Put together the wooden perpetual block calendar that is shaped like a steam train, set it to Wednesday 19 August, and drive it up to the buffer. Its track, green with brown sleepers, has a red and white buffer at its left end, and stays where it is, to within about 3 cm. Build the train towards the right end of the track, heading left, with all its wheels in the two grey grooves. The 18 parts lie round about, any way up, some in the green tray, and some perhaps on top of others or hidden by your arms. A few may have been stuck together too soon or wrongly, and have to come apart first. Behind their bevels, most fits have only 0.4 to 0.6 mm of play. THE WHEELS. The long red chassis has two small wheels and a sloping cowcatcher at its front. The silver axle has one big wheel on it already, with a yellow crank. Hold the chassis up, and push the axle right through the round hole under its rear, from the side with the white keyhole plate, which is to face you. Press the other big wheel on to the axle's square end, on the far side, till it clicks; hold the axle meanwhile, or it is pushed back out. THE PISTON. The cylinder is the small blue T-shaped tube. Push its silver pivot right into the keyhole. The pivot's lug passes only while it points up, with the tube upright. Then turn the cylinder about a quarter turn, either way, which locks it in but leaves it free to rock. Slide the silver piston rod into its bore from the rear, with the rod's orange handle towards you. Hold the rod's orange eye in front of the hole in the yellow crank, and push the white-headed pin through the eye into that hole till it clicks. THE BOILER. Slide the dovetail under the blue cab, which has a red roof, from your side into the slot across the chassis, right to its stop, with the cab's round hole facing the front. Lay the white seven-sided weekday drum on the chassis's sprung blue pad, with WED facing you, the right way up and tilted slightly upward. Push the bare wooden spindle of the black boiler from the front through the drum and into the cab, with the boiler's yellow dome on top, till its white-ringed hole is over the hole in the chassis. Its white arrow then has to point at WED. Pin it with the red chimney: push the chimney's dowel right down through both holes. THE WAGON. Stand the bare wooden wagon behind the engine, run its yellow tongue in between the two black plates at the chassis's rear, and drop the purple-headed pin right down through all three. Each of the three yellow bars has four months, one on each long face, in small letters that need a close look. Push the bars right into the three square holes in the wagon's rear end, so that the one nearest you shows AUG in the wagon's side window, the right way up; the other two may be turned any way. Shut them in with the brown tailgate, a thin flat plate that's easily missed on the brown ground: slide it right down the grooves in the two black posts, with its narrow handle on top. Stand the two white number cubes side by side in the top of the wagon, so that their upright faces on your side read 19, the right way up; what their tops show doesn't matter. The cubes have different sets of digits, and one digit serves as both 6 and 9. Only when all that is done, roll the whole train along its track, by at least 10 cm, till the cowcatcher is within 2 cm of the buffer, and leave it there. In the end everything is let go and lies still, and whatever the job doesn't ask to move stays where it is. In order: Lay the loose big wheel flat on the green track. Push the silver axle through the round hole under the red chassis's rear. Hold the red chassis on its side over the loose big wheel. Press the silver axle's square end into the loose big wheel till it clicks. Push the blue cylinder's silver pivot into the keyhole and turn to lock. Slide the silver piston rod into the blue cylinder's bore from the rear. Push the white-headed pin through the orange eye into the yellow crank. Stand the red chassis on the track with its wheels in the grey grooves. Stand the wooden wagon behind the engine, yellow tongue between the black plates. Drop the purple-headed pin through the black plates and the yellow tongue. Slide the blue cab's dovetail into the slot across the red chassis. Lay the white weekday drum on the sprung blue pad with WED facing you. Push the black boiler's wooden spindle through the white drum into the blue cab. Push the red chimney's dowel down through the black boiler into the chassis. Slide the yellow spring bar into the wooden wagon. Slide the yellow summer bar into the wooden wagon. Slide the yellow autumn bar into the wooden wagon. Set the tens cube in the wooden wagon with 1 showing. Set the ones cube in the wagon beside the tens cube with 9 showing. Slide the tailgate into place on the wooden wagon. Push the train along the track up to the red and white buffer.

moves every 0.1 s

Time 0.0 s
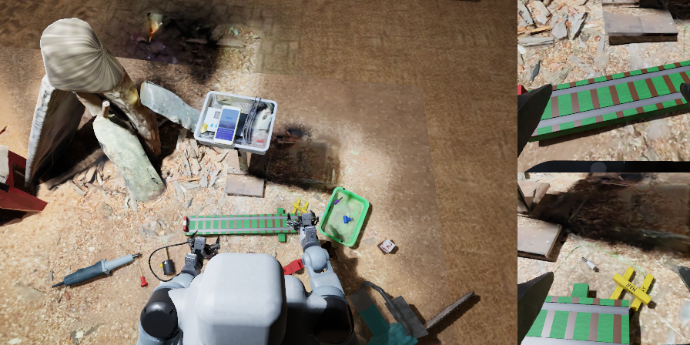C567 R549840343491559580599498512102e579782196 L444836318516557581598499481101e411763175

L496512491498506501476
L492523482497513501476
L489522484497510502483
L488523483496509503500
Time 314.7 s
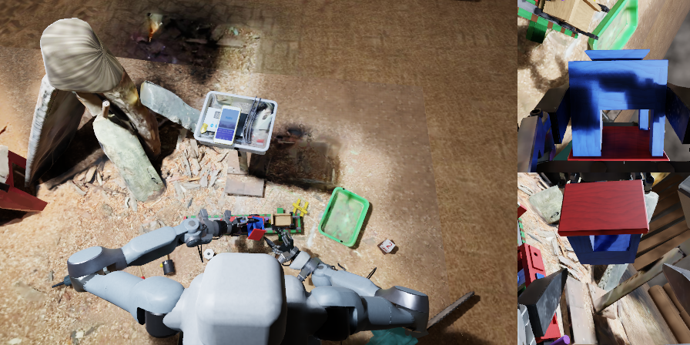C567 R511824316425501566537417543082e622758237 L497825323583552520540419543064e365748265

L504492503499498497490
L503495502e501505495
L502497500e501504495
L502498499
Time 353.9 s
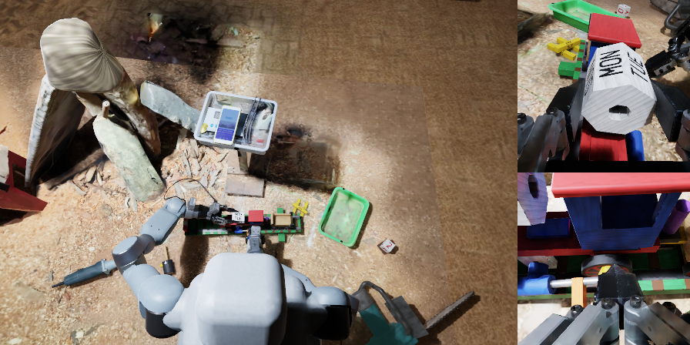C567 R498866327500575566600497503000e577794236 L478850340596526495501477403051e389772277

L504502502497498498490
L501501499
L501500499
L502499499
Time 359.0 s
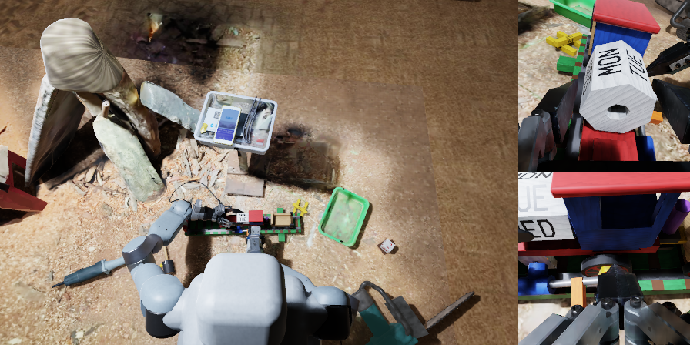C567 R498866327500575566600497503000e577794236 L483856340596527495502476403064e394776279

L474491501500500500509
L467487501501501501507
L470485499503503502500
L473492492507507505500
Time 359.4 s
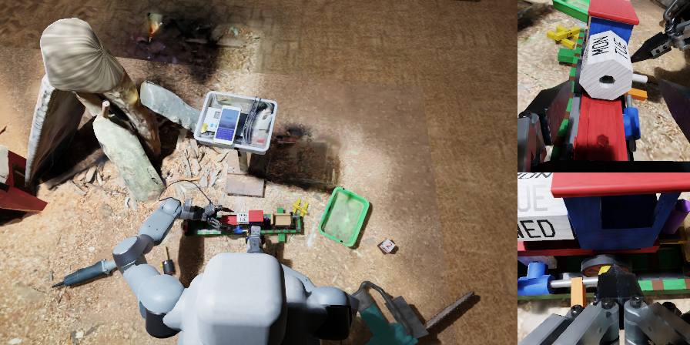C567 R498866327500575566600497503000e577794236 L471853338595531493499478402072e388771277

L473500486509511508500
L473505482510513509500
L473505481510513509500
L484502489506507505500
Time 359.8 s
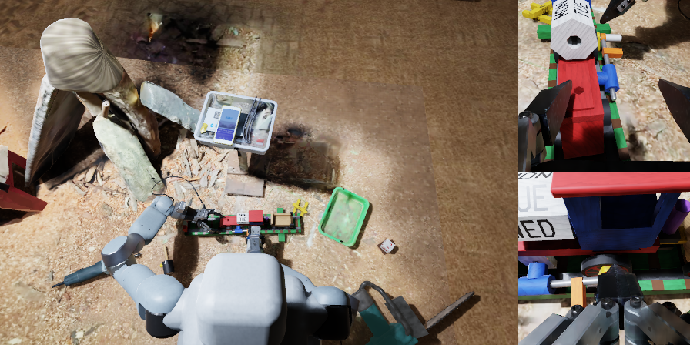C567 R498866327500575566600497503000e577794236 L460855331588544482486490402072e382765276

L485502489506507506500
L478505484509511509500
L483501490506508505500
L485501490506508505500
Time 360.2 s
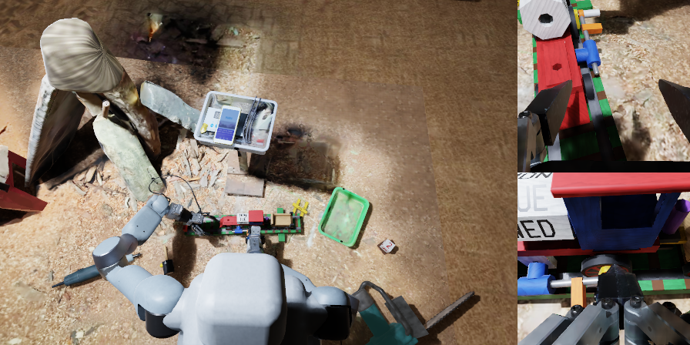C567 R498866327500575566600497503000e577794236 L452857325581554477475497403072e377761274

L479506484509511508500
L483502490506507505500
L485501489506508505500
L478505484509511508500
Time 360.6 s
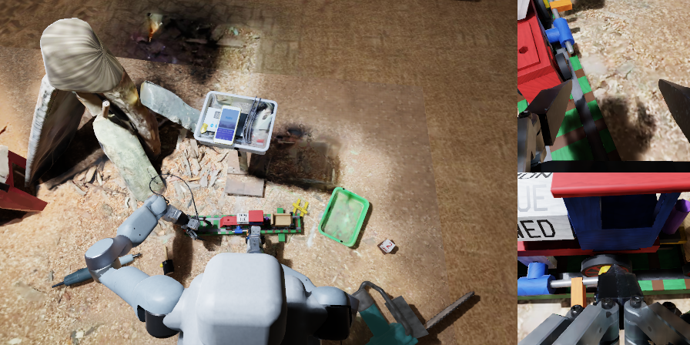C567 R498866327500575566600497503000e577794236 L444860319572564473462504408072e373756272

L484501489506507505500
L486501488506508505500
L479506483508511508500
L484503487505507505500
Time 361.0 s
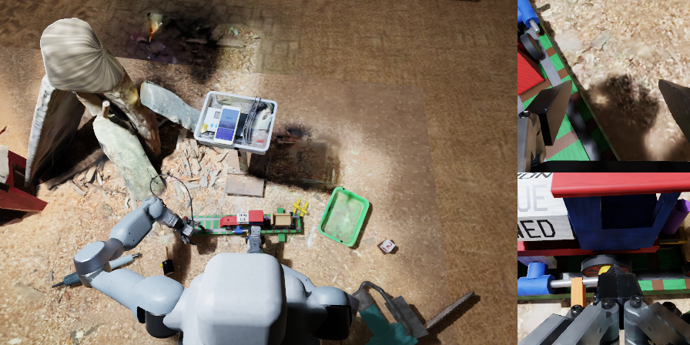C567 R498866327500575566600497503000e577794236 L435862314561574472451508413072e368751268

L486503486506508505500e493494487
L478506483509511508500e490490484
L486502488505507505500
L487502488505508505500
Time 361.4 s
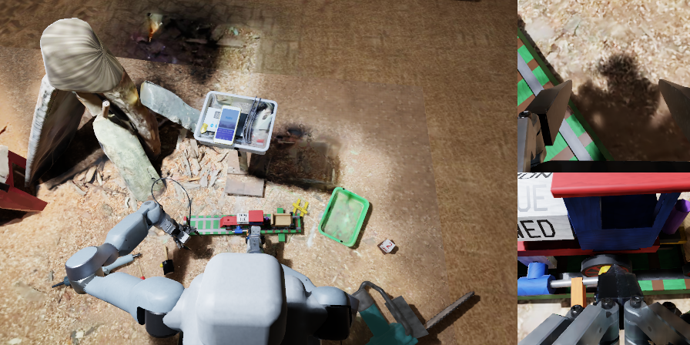C567 R498866327500575566600497503000e577794236 L428865308551582472440511421072e365747264

L478506484509511508500
L484503487506507506500
L487503484505507505500
L479506483508511508500
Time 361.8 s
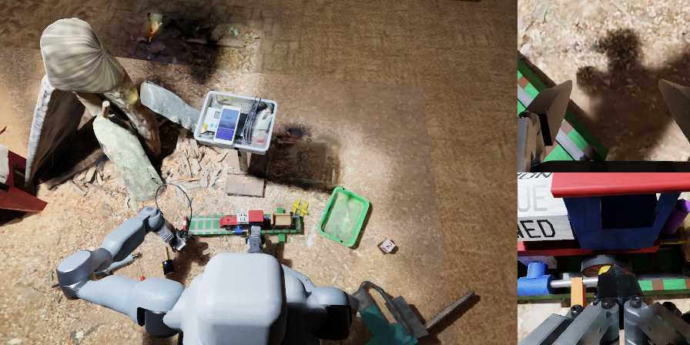C567 R498866327500575566600497503000e577794236 L419867303538589476429512431072e362742260

L483504485504507506500
L488503485505508505500
L479506484509511508500
L485503484505507505500
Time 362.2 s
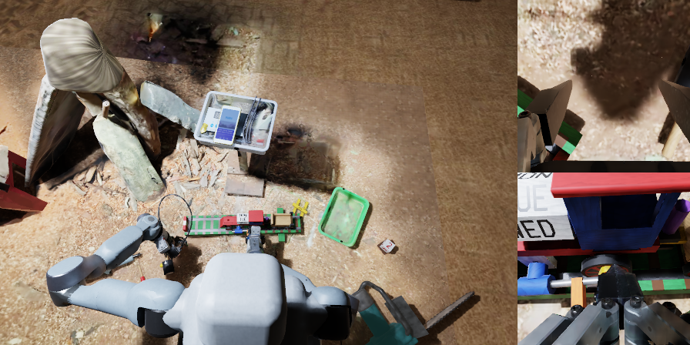C567 R498866327500575566600497503000e577794236 L411870297526595481420510441072e359737255

L487503483504507505500
L478506484508511508500
L485504483504508506500
L489504484504506504500
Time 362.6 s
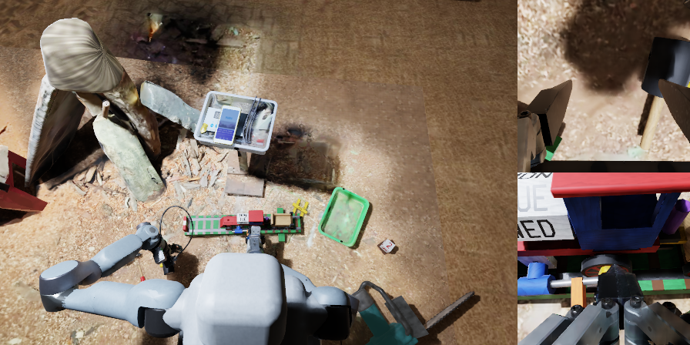C567 R498866327500575566600497503000e577794236 L404872291515598487413508452072e357732252

L484505489506508506500
L482505482505508506500
L494502490503504503500
L494502491502503503500
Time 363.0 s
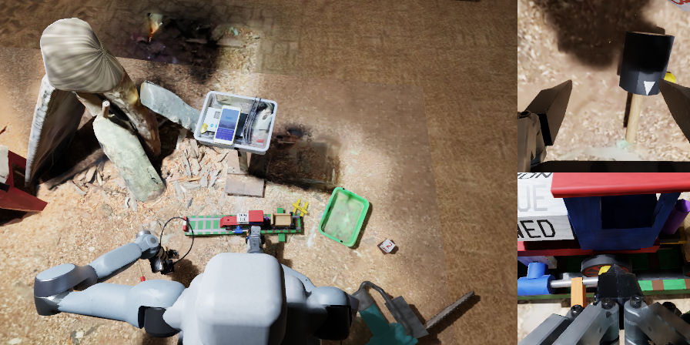C567 R498866327500575566600497503000e577794236 L398874287507599493408504460072e356729250

L492502494503504503500
L491502491502504502500
L493502493502503502500
L494502495502502502500
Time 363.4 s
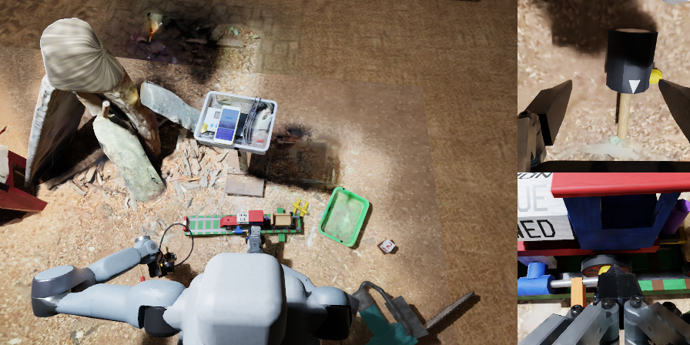C567 R498866327500575566600497503000e577794236 L394875285504600497406502465072e356727249

L496502494501502502500
L495502495501503502500
L494502495502503502500
L496501496
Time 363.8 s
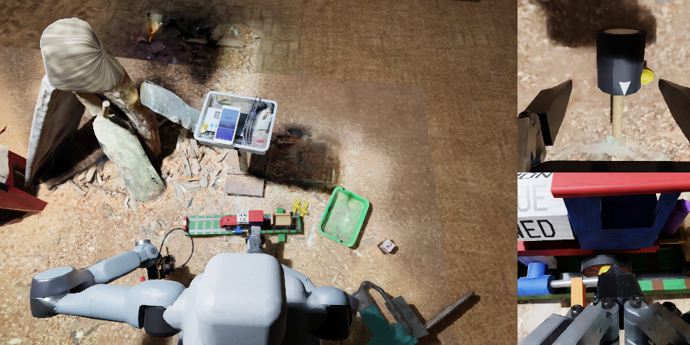C567 R498866327500575566600497503000e577794236 L392875283501600499405501468072e355726248

L499500497
hold
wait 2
L500511498497500503500
L499519496494501505500
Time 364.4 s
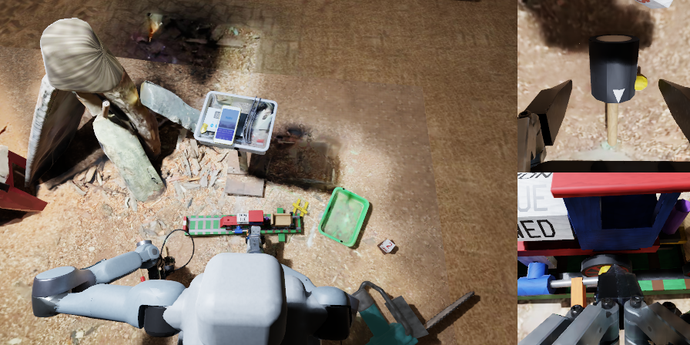C567 R498866327500575566600497503000e577794236 L392878281498600496405497469072e356729249

L501520497494501504500
L497516500497500503500
L497514500
L497512499
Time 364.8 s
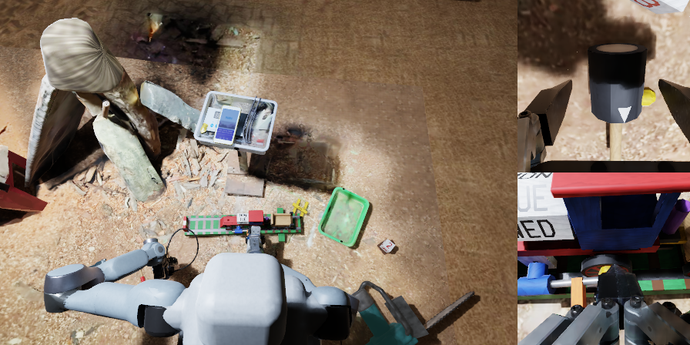C567 R498866327500575566600497503000e577794236 L392884281495600492405493470072e358736251

L498510499
L499509498
L499509499
L498508499
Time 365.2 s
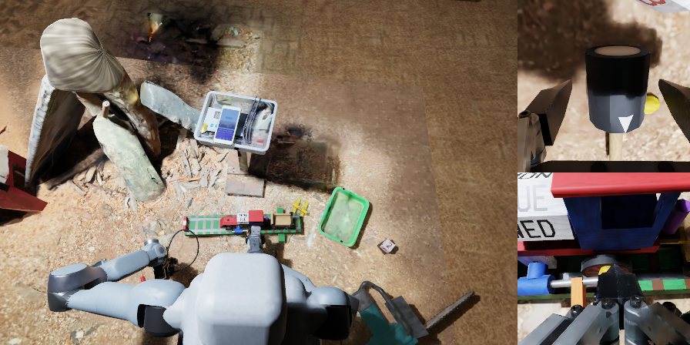C567 R498866327500575566600497503000e577794236 L392887281495600492405493470072e359738252

L498508499
L499505499
L500503499
L500501500500500501460
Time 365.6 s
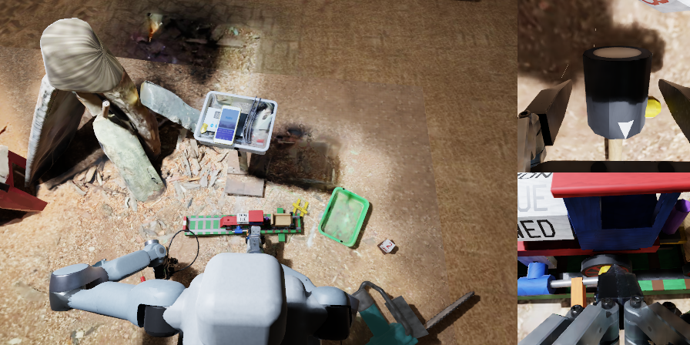C567 R498866327500575566600497503000e577794236 L391889281495600492405493470067e359739252

L500501500500500501460
L500501499500500500460
L500501499500500500460
L500501499499500500460
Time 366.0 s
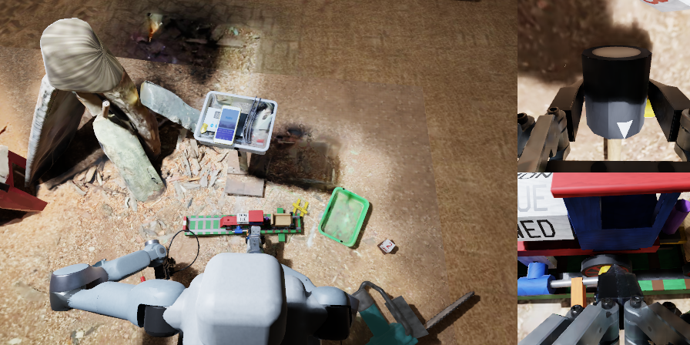C567 R498866327500575566600497503000e577794236 L391889281494600493405492470050e359740252

L500501499499500500460
hold
hold
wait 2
R509494500502497499532 L502488500
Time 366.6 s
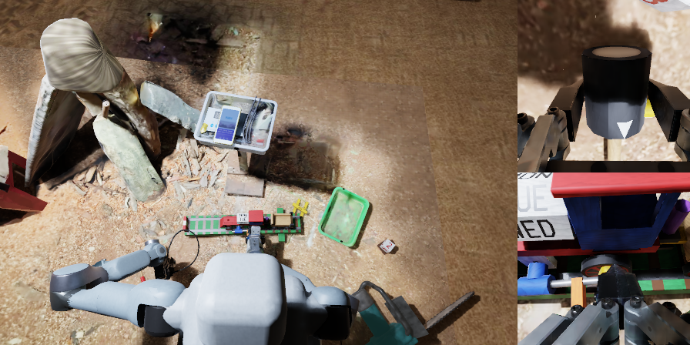C567 R498865327500575567600497503003e579794236 L391888280494599492405492470050e359739252

R517487499504494497532 L504475501500500500490
R525481498506491495526 L514474507502502498490
R525478497507489495508 L523480512504503497490
R517486498504493497500 L518489509503503498490
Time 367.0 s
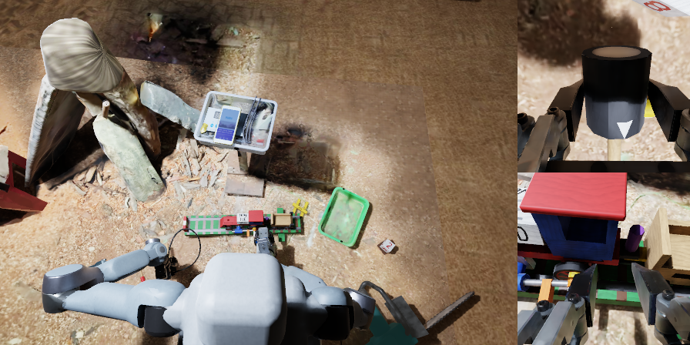C567 R508859327497569572599490514032e591788236 L396880281496600494404495472050e357734251

R514487498504493497500 L519488510502503497490
R515482498505491497500 L525484513503504497490
R522482498506491495500 L530482516504504496490
R518481499507490496500 L532482515504505496490
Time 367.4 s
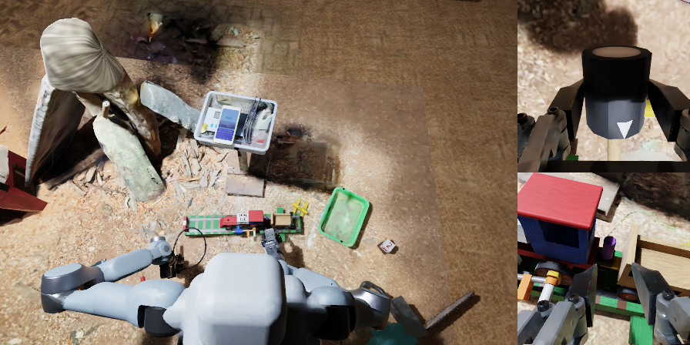C567 R515852326491564577595483525032e602780236 L406875285500600497403500477050e357733251

R517482499507489496500 L530481515504505496490
R518484499506490495500e526476498 L530482514504505496490
R515483499506490495500e524475498 L529482514504504497490
R516483498507489495500 L531481514504504496490
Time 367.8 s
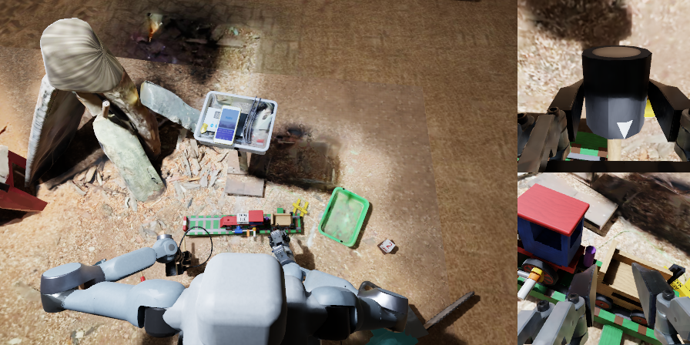C567 R521846326485558580590475535032e611771235 L415869288504600501402504482050e357733251

R514486499506490495500 L529484514503504496490
R511488499506491495500 L528484513503505496490
R509486500507490496500 L531482514504505496490
R511488499506490495500 L533481515504505496490
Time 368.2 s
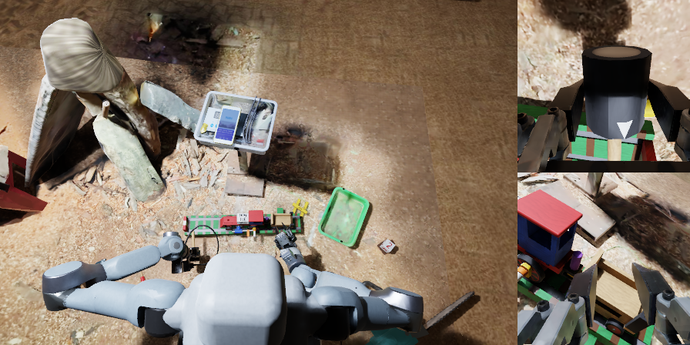C567 R526840326476551583581464546032e620760236 L428862293510599504401511490050e358735253

R510488500506490495500 L533481515504505496490e503510500
R507488500506490496500 L532481515504504496490e503511500
R508489500506490495500 L533481513504504496490
R506493500504494497500 L523487509503503497490
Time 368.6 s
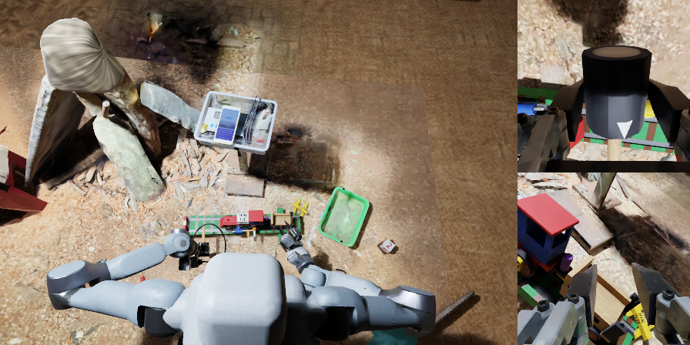C567 R530835327468545583572454553032e625752237 L440856297516598508401516496050e359739254

R505494500504494497500 L523486510503503497490
R504492499506492496500 L526484513503504497490
R508491501506491495500 L534480515504505495490
R505495500503494497500 L522486511503503497490
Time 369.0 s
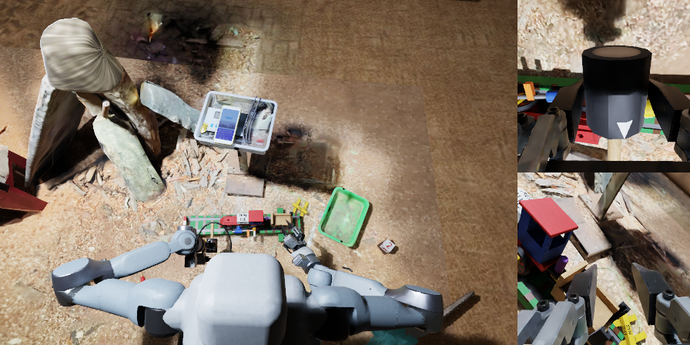C567 R531832327461541582564447556032e627747237 L450850300521597511402521502050e361742256

R505494501504494496500 L521486511503503497490
R503493500506491496500 L527484513504504496490
R506492501506490495500 L534480515504505496490
R505496501504494496500 L522486510503504498490
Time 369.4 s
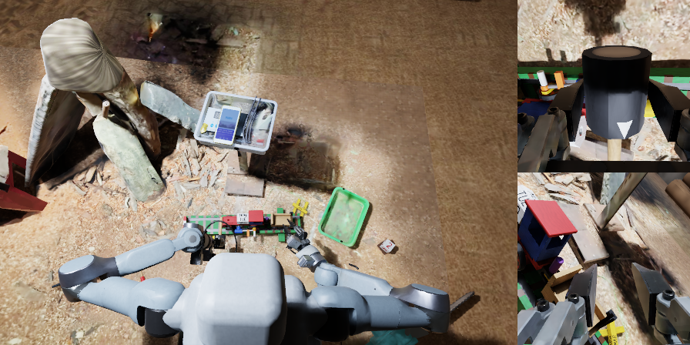C567 R532829327454538580554439559032e629742238 L459845304525596513403524508050e363746259

R504495501504494497500 L522485511503503497490
R502493500505492496500 L526484512503504496490
R506492502507491494500 L534480515504505495490
R503495501504494497500 L521486511503503497490
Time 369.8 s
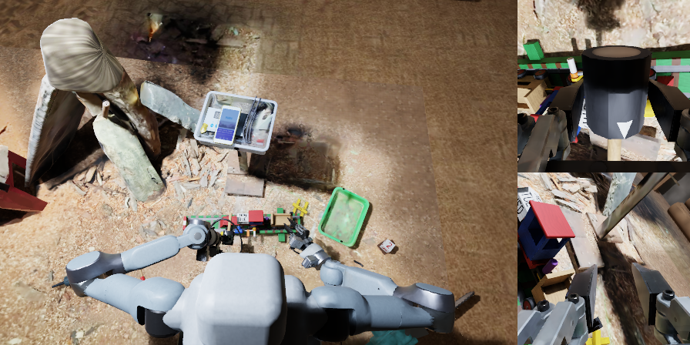C567 R533826327447534578544432559032e630738238 L469839307531594515405529514050e366750263

R504497501504494497500 L521486510503503497490
R502494500505492496500 L526483512504504497490
R505493502506491495500 L533479514504505496490
R504494502504494497500 L522486510503503497490
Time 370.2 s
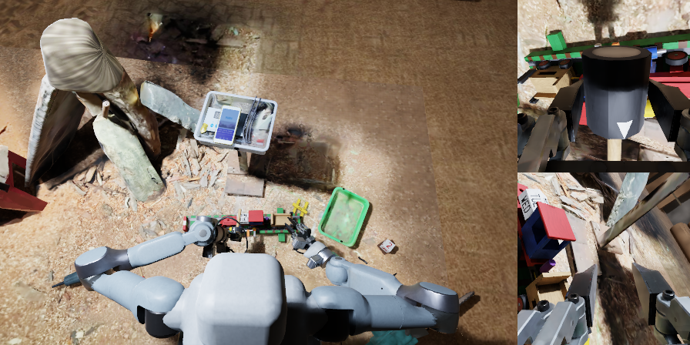C567 R533824327441532574534426559032e631735238 L479834311535592516407532520050e369754267

R505494503505494496500 L521486511503503497490
R502493501506492495500 L526484512503504497490
R504492503507491495500 L532480515504504496490
R503494503504494497500 L520487512503502497490
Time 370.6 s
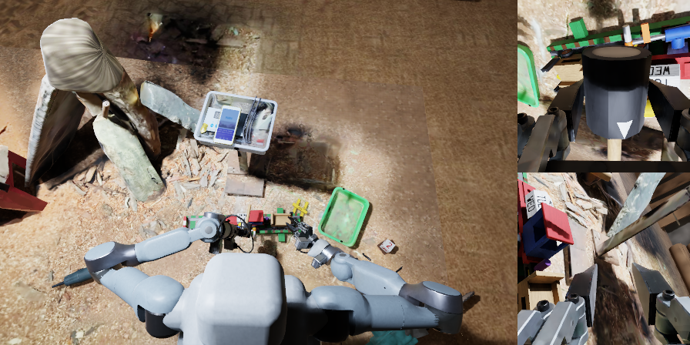C567 R534821327434530569523420556032e632732238 L489828314540590518410535526050e374758272

R505495504504494496500 L520487511503503497490
R502492502506492496500 L525484513503504497490
R504491504507491495500 L532480515504504496490e515503524
R503495503504494497500 L520487512503502497490e508497519
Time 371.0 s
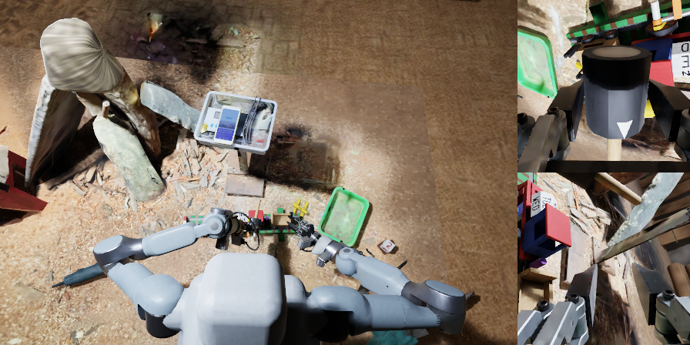C567 R534818328429529564513416552032e633730238 L499822318545587519413538532050e379760278

R504493504506492496500 L507495505
R502490502509487493500
R503488505511486492500
R501488506511486492500
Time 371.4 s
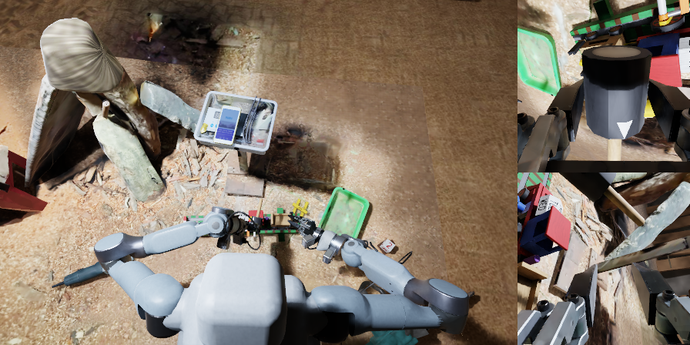C567 R534815328420529553496409542032e633728239 L500822319546587519414539533050e379759280

R499490505510486493500 Le498492506
R498490507511486493500 Le498491507
R495492507511486492500
R492492507511485493500
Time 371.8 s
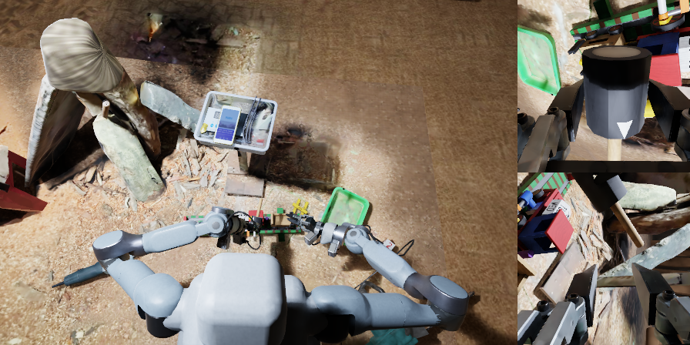C567 R531812329413531539478406526032e633729241 L500822319546587519414539532050e378757281

R489492506511485493500
R487494508511486493500
R483495507510486493500
R480496508510486493500 Le499494505
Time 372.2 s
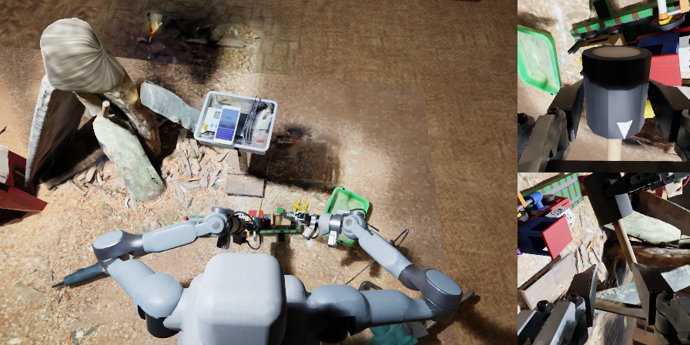C567 R525811330410536525464407506032e631734246 L500822319546587519414539532050e378757282

R477498508511486494500 Le499493505
R477499507510487495500
R483499505506491496500
R487499506505494497500
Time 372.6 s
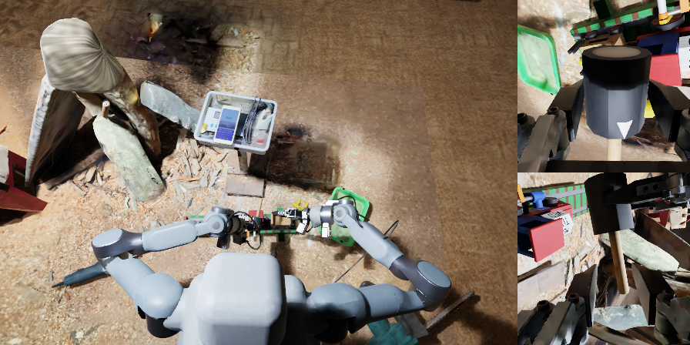C567 R517811332410541514458410489032e628740253 L500822319546587519414539532050e378755283

R489501504504495497500
R489501503503495498500e497499515
R492501503503496498500e498496514
R493502502503497498500
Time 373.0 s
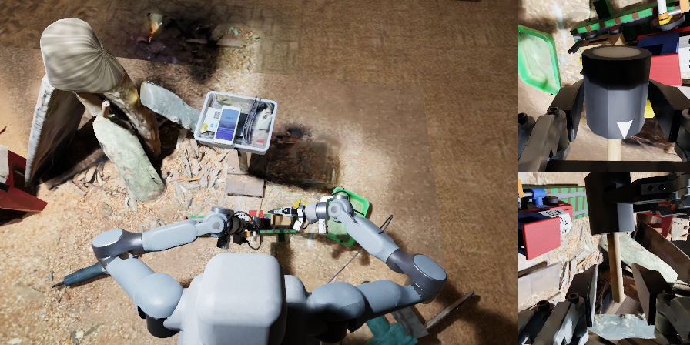C567 R513811333410543511456412482032e627741258 L500822319546587519414539532050e378755283

R493502501502497498500 Le499495504
R493501501502497498500 Le499494505
R493501502502497499500e498495512
R496501501e499492511
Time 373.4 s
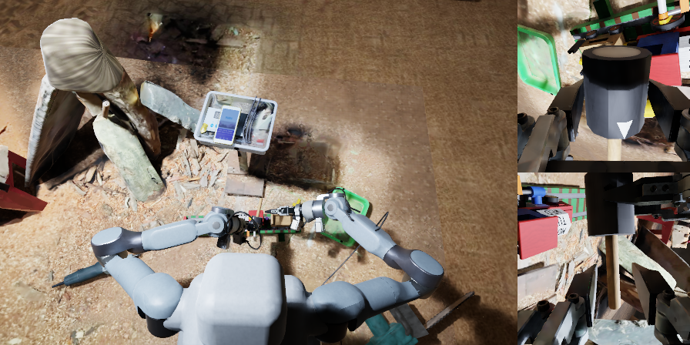C567 R510812333411544508455413478032e626741261 L500822319546587519414539532050e378754284

hold
hold
hold
hold
R491505500
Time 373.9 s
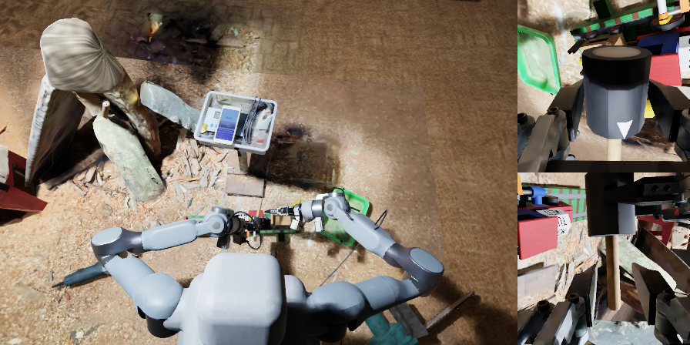C567 R510812334411544508455413478032e626740262 L500822319546587519414539532050e378754284

R484508500
R482509498
R486508498
R489507499e497499510
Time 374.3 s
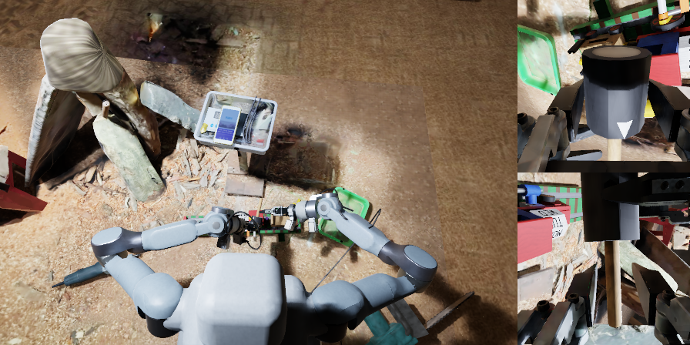C567 R504815334411544508455413478032e624743265 L500822319546587519414539532050e378754284

R491506499e497496511
R493504500500500500500
R493503500
R493504500
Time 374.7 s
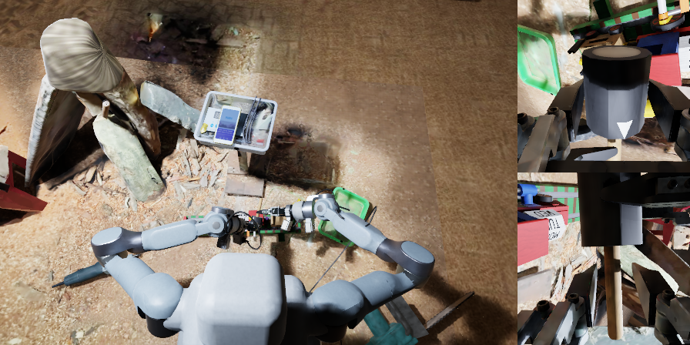C567 R501816334411544509455413478032e623743268 L500822319546587519414539532050e378754284

R493504500
R495504499e498496509
R497503499e499495507
hold
